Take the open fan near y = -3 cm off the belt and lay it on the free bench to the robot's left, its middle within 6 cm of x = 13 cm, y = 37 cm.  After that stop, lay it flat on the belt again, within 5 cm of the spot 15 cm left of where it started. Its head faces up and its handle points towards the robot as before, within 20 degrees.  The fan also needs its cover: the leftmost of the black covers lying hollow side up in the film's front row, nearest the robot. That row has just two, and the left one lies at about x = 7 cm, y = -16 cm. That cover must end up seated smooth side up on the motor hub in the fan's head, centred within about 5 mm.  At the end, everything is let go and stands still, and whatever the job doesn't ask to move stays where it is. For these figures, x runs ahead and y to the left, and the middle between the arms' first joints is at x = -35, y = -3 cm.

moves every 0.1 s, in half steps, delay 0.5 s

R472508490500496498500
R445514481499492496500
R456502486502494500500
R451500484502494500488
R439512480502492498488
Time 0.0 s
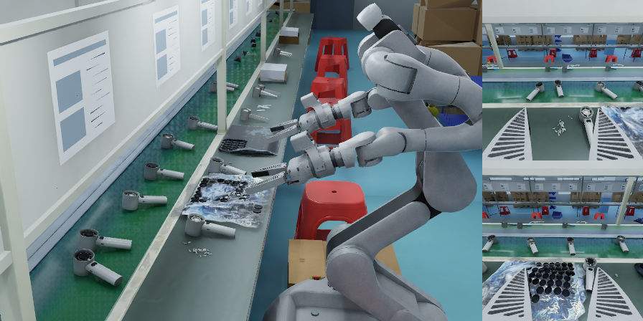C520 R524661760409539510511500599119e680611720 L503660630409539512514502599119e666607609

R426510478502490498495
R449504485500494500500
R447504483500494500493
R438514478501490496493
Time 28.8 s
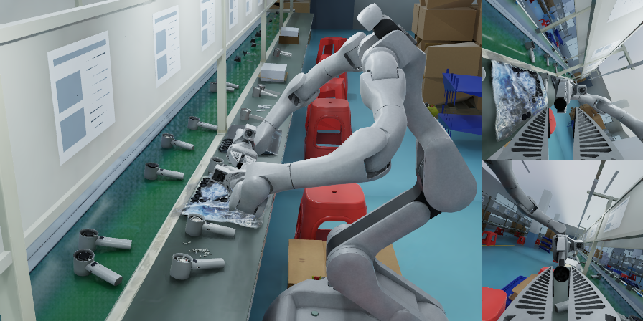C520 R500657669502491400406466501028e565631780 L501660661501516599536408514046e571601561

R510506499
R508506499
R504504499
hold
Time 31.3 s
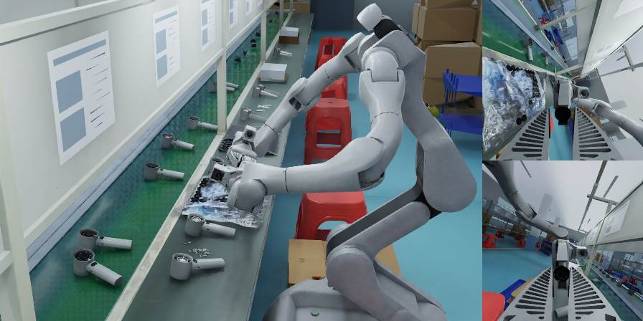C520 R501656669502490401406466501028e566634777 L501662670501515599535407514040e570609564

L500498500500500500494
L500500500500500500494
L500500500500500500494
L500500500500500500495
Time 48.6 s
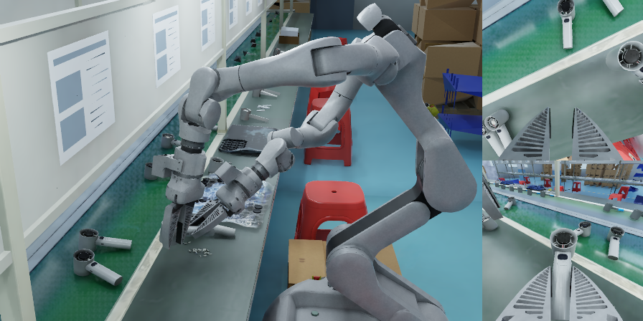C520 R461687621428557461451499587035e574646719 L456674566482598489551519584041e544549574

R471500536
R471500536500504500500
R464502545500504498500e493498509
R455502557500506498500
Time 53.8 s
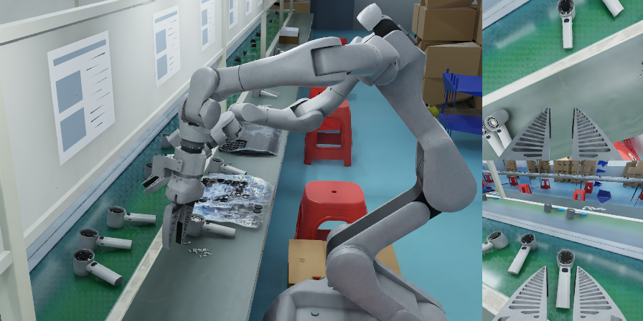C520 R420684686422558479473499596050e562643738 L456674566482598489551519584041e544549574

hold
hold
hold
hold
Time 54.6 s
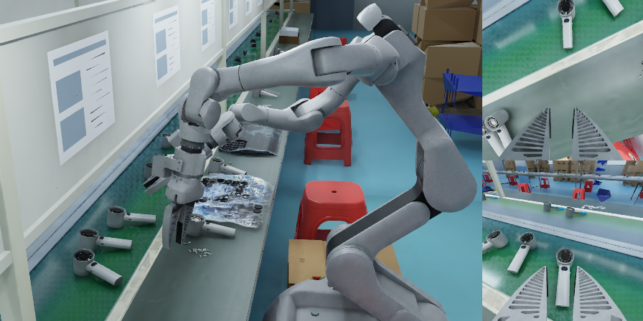C520 R420684687422559479474500596050e562643739 L456674566482598489551519584041e544549574

hold
hold
hold
hold
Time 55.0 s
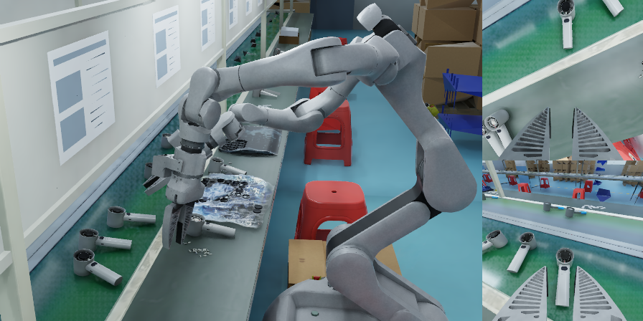C520 R420684687422559479474500596050e562643739 L456674566482598489551519584041e544549574

done
